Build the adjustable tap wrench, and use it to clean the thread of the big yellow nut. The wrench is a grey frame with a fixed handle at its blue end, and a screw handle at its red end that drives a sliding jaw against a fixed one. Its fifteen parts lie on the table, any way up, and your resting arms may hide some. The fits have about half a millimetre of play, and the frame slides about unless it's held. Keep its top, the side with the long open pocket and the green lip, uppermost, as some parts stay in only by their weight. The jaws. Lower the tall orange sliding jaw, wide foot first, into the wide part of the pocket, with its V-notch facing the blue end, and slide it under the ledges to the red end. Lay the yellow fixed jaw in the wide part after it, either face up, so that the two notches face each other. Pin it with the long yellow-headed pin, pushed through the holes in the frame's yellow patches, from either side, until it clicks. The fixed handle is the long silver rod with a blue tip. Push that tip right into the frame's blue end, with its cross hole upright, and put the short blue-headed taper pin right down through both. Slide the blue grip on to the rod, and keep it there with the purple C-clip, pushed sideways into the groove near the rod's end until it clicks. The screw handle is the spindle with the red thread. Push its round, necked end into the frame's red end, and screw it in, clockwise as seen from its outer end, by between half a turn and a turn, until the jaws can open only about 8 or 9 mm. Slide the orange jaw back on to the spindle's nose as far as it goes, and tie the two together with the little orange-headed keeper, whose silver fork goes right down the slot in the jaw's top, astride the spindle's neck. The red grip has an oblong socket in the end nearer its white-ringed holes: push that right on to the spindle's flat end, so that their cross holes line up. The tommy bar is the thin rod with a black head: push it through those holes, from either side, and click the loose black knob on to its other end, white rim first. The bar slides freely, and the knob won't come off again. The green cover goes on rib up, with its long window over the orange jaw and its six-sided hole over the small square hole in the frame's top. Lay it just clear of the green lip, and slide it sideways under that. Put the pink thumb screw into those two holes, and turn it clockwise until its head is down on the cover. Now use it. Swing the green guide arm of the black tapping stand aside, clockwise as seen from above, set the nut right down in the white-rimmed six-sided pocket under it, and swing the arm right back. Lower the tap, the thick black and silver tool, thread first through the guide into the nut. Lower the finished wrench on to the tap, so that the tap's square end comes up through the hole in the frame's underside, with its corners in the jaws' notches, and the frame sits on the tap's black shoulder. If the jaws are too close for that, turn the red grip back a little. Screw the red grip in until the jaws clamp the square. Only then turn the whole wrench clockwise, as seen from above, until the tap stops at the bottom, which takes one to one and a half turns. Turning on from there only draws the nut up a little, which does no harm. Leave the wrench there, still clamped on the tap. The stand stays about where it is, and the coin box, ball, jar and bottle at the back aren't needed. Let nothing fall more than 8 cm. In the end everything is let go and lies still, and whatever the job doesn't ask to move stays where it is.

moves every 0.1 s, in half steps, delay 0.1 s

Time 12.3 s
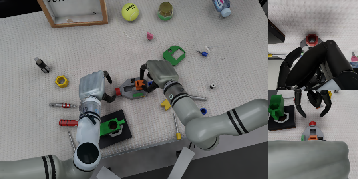C571 R509680315430570486480500598019e584608283 L483681309568571516478499598047e430607238

hold
hold
hold
L506512501
L510522500
L513524497500502502500
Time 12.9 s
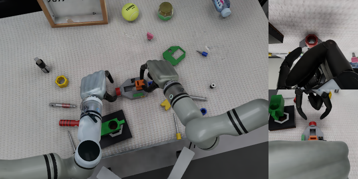C571 R509680315430570486480500598019e584608283 L484683310569570516477500597047e431608239

L511516497
L508514500
L508514502
L508514500
L509514498
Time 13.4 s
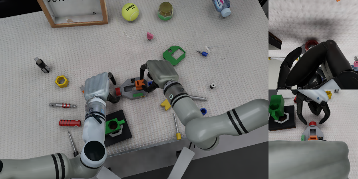C571 R509680315430570486480500598019e584608283 L486687310569571516478500598047e434611239

L506512499
L504508499500502500484
L504506499500502500484
L502504499500500500467
L500502498500500500472
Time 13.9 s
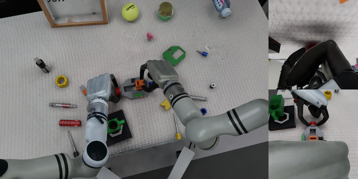C571 R509680315430570486480500598019e584608283 L487689310569571515478500598029e435612239

L500502498500500500477
L500502498500500500477
L500502498500500500477
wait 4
R500500498496500493490
R503500497491502485490
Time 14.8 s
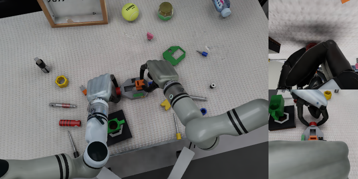C571 R509680315431571485480501598019e584607283 L487689310569571516478500598027e435612239

R500502498494502492490
R498508500
R498508501
R494504501
R498502501503500505490
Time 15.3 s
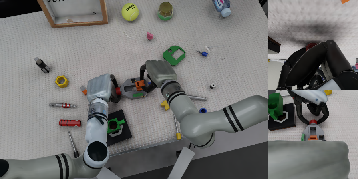C571 R509681315434574484481505598019e582606283 L487689310569571516478500598027e435612239

R500502498508500510490
R502504499508498510490
R502506499506498508490
R502504499
hold
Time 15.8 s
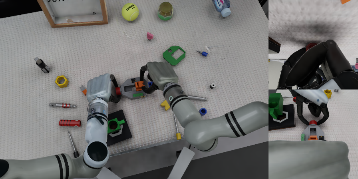C571 R509682315429569487481499598019e584609282 L487689310569571516478500598027e435612239

hold
hold
R500506500
R500512500
R500516500
R500514500
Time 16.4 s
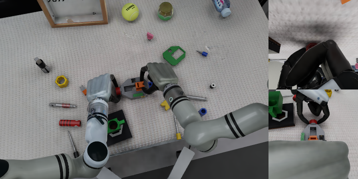C571 R509683315429569487481499598019e584610281 L487689310569571516478500598027e435612239

R500508500500500500514
R500502500500500500508
hold
hold
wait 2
R500500500500500500511
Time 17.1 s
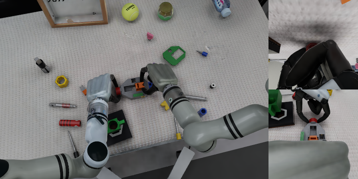C571 R509685315429569487481499598019e583611281 L487689310569571516478500598027e435612239

R502498499500500500511
R502470499500500500507
R502442500
R506452534502500500532
R510476560500500500532
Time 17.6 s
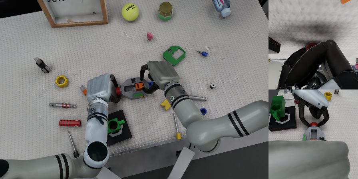C571 R509678315429569487480499598033e585608282 L487689310569571516478500598027e435612239

R510506558500502500535 Le502492509
R506526545500500500524 Le502492511
R500538518498498500512
R496538501
R483526492
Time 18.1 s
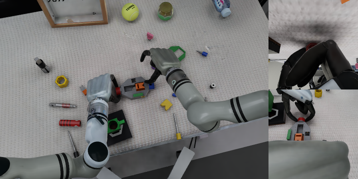C571 R511682327429569487481498598072e586606283 L487689310569571516478499598027e436611240

R475508492
R471500493
R473500493
R473500493
R472498495
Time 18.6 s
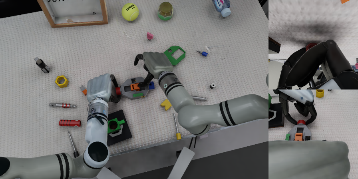C571 R505684325429569486480499598072e581608282 L487689310569571516478499598027e436611240

R473500493
R473500493
R486488497
R498478500
R505482505
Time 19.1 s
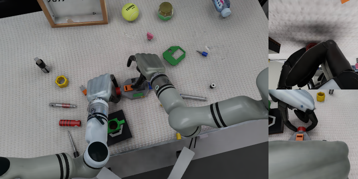C571 R499682323429569486480499598072e576609282 L487689310569571516478499598027e436611240

R503486503
R502486500e496482509 Le502492511
R502484500e496482509 Le503492511
R504484501
R504486501
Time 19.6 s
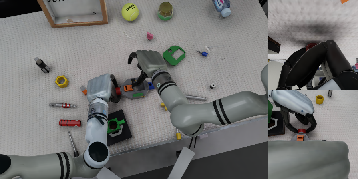C571 R500679324429569486480499598072e577605284 L487689310569571516478499598027e436610241

R503484503
R502490500
R502496500
hold
hold
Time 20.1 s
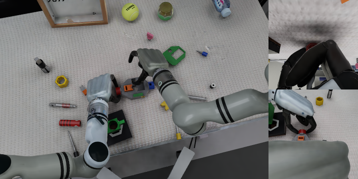C571 R501676324429569486480499598072e579603285 L487689310569571516478499598027e436610241

hold
R517496490500486498495
R532494477500472498495
R550494471500472498489
R557496462500476498490
R552496465500480498500
R554498466500482500492
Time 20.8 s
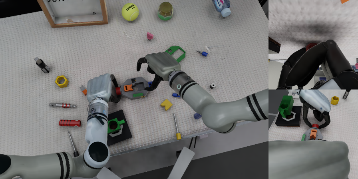C571 R511675316434570472461499592064e593597286 L487689310569571516478499598027e436610241

R557498460500480500492
R555502462500482498500
R549504467500482498492
R544508470500482498491
R540508473500486498500
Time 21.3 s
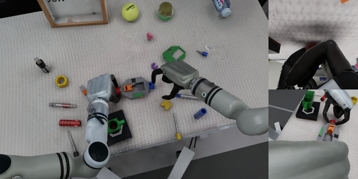C571 R524675307440570462446499584049e608592282 L487689310569571516478499598027e436610241

R530506477500488498500
R520504486500492498500
R513510491500490500500
R512514493500490500500
R514516493500490498500
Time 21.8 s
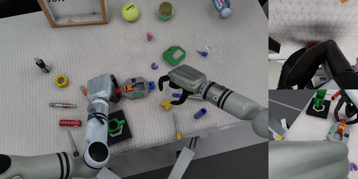C571 R529677303444570456438499579047e615591279 L487689310569571516478499598027e436610241

R510512494500492498500
R510512494500492498500
R510512494500492500500
R512512495500492498500
R507508496500494498500
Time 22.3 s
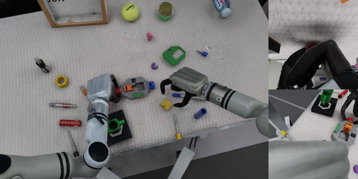C571 R532680301447570452433500574047e616591277 L487689310569571516478499598027e436610241

R504504499
R504502501
hold
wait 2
R502522500
R502542500
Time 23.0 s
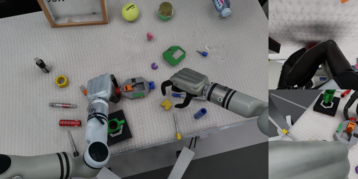C571 R532681301448571452431500573047e616592277 L487689310569571516478499598027e436610241

R499544496
R497536497
R496522499502500500486
R495508497502500500486
R495502497500500500466
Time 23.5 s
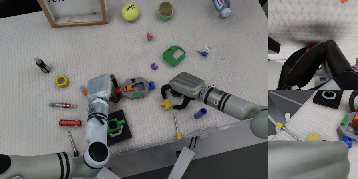C571 R533689301449571452431500573035e615599276 L487689310569571516478499598027e436610241

R498500500500500500470
R498500500500500500476
R498500500500500500476
R498500500500500500476
R498490500
R499478498
R500464502
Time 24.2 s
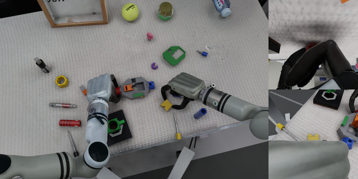C571 R532688301449571452431500573029e615598276 L487689310569571516478499598027e436610241

R499454504
R501470504
R501490502
hold
hold
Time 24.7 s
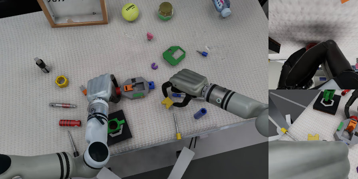C571 R532682301449571452431500573029e615593277 L487689310569571516478499598027e436610241

hold
R485494509500516500490
R473490518498530500490
R451484525495534505490
R442484535497534503490
R448484528499526504490
R454490522499522504490
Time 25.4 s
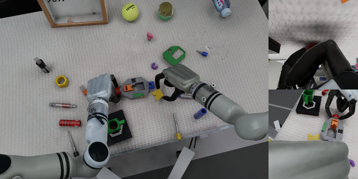C571 R523679307439571465451500587029e608598280 L487689310569571516478499598027e436610241

R457496524500520502490
R460498521498518501490
R471498520500516500490
R481498512500510500490
R485504509500510502490
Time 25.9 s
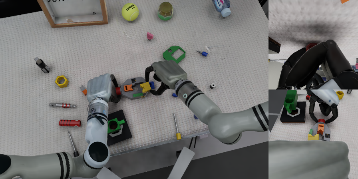C571 R514679312434570475465500594029e596604282 L487689310569571516478499598027e436610241

R487510509500512500490
R488510505500512500490
R488508505500510500490
R490510508500510500490
R490508508500510502490
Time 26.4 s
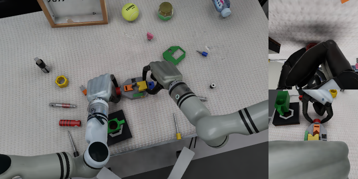C571 R511681314431570481474501597029e591608281 L487689310569571516478499598027e436610241

R490508506500510500490
R495504503
hold
hold
hold
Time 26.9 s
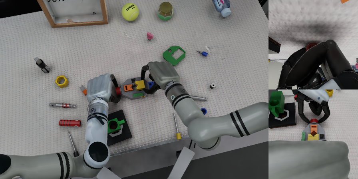C571 R510682315431570485479501598029e587610281 L487689310569571516478499598027e436610241

hold
R500500500497498495490
R500502500492498490490
R498504501494500492490
R498508500
R498506501
R493502502
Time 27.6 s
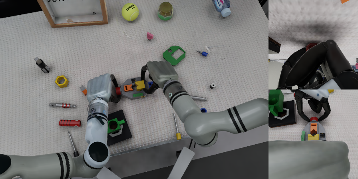C571 R510683315434573482479505598029e586609282 L487689310569571516478499598027e436610241

R496502501504498507490
R499504498507498512490
R500506498508498510490
R500506498506500508490
R500506498
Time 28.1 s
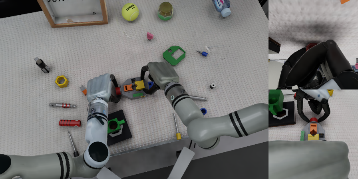C571 R510684315430569485479499598029e587612280 L487689310569571516478499598027e436610241

R500504498
hold
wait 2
R500504500
R500504500
R500502500500498500514
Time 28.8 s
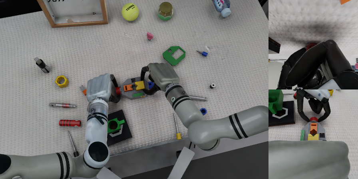C571 R510685315429569486479498598029e588613279 L487689310569571516478499598027e436610241

R500502500500498500508
R500500500500500500505
hold
hold
hold
R500498500500500500511
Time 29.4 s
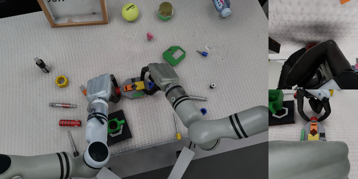C571 R510685315429569485478498598029e588613279 L487689310569571516478499598027e436610241

R502498500500500500511
R502486500500500500506
R502476500
R501464502
R501456502
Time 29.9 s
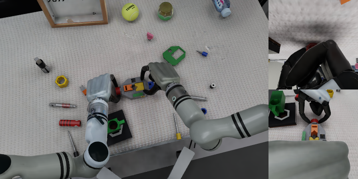C571 R510682315429569485478499598034e588611280 L487689310569571516478499598027e436610241

R501472504
R501492504
hold
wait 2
R502500499510490494500
R503498495520478486500
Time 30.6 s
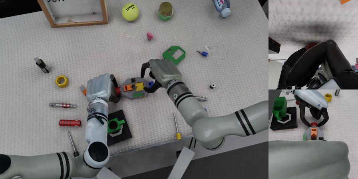C571 R510677315430569485477498597034e589609281 L487689310569571516478499598027e436610241

R507498489523474483500
R510496484522474485500
R513496479522474485500
R516496475524474485500
R520496470524476485500
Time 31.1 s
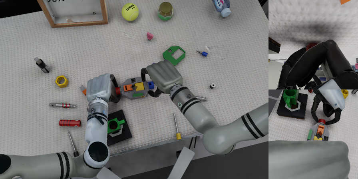C571 R513677311444582486454484587034e591606282 L487689310569571516478499598027e436610241

R523496464523476483500
R526496461522474485496
R528496462522474485500
R530498460522476485500
R527496455522476485500
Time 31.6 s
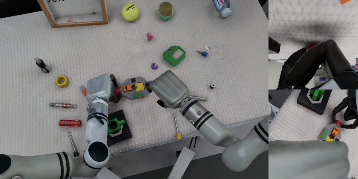C571 R519676301460591493433476570034e593605282 L487689310569571516478499598027e436610241

R530498454522476485500
R528498453522476487500
R517500471512486493500
R512500474510486494500
R517498471513484491500
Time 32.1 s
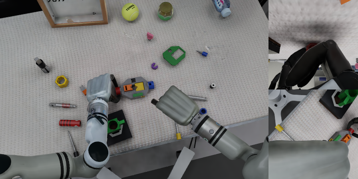C571 R526676292471596503418474551034e594606281 L487689310569571516478499598027e436610241

R517500471513486491500
R510500484507492496500
R508500485505492497500
R508500485507492496500
R510500486507492496500
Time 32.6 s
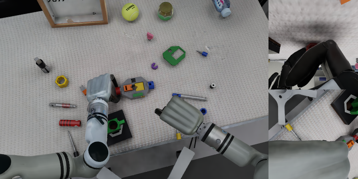C571 R529676287477597509412476540034e595607281 L487689310569571516478499598027e436610241

R508500485507494496500
R507500487507494496500
R505500487505492497500
R505500489505494497500
R503500495
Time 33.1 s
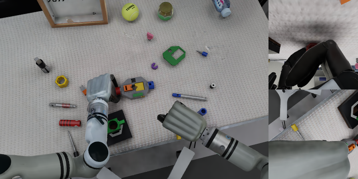C571 R531677283481597513408477533034e595608280 L487689310569571516478499598027e436610241

hold
hold
hold
R510502484510490494500
R520504470517480488500
R521506464518476486500
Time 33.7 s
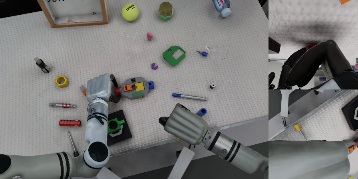C571 R533677281484597518406479527034e595608280 L487689310569571516478499598027e436610241

R518506467520476486500
R517510471520476486500
R515512473518476486500
R512512478520478486495
R509514482520476486495
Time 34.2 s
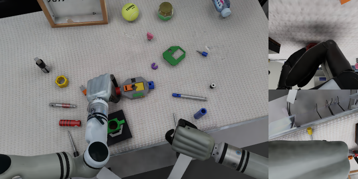C571 R538679274491594534401490503034e595610279 L487689310569571516478499598027e436610241

R505520487518478486500
R502522492517480488500
R501532496508488494500
R500540498
R500540498
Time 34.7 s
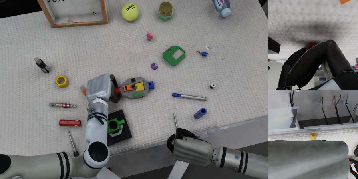C571 R539685272493589544401499487032e593612279 L487689310569571516478499598027e436610241

R499536498
R500522500500500500486
R500510502500500500486
R500504502500502500482
R500502500500500498486
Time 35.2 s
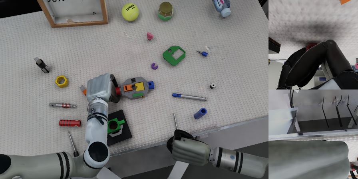C571 R539691272493589545401499487014e593615276 L487689310569571516478499598027e436610241

R500502500500500498492
R500502500498500500492e508496500
R500500500498500500492e510496500
R502490500
R500480500
